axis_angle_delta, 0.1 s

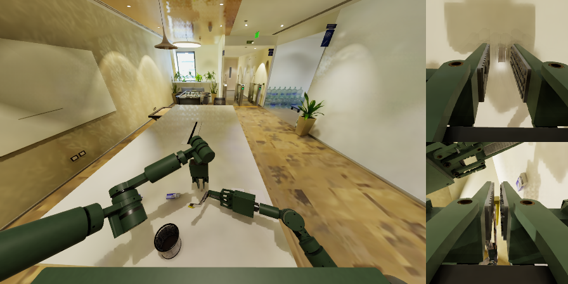R 490 9 97, 39 91 -14, -27 -3 -96, 6. L 583 69 42, 14 0 -99, 1 -100 0, 22. Base. Camera 106 -1 646, 85 0 -52, 0 -100 0

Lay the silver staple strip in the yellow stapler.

right position: 0.0 0.0 0.0; gripper: 0.0
left position: 0.0 0.0 0.0; rotation: 0.85 0.51 -0.15 0.1; gripper: 2.3
base: -0.1 -0.7 0.0
